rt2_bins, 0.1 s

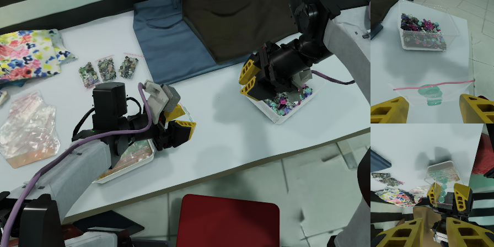R 334 -43 208, -8 73 -68, -100 -7 4, 22. L 295 88 134, 39 -82 -42, -82 -51 24, 48. Camera -4 -2 745, 42 13 -90, 5 -99 -12

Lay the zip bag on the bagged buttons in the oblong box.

0 128 128 128 128 129 128 198 126 134 129 132 138 136 136
